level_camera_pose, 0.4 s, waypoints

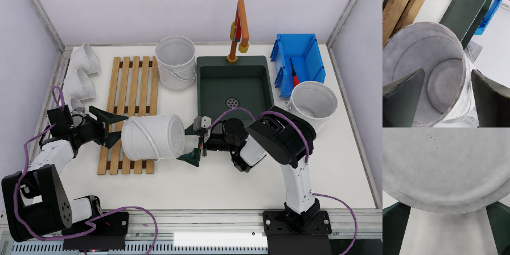R -46 879 416, -99 8 10, 10 0 99, 87. L -233 817 460, 61 49 63, 16 -85 50, 52. Camera 943, -1 88 48, 100 1 0
R489720354401508510510500599087 L442704365561549563516415550052

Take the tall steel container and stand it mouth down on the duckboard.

R489721354401509510510502599087 L438695362545570556523431569053
